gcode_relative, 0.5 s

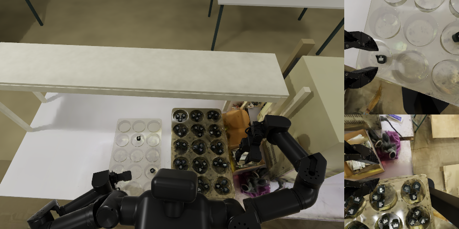R 313 -375 313, -26 3 -97, 13 99 0, 35. L 174 364 87, 0 2 -100, -95 -30 -1, 41. Camera -86 7 1371, 54 2 -84, 5 -100 1

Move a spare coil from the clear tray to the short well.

T1 G91 G1 X0.0 Y0.0 Z0.0 A0.0 B0.0 C0.0 S34.5
T2 G91 G1 X0.2 Y-0.2 Z-9.3 A0.0 B0.0 C0.0 S41.3
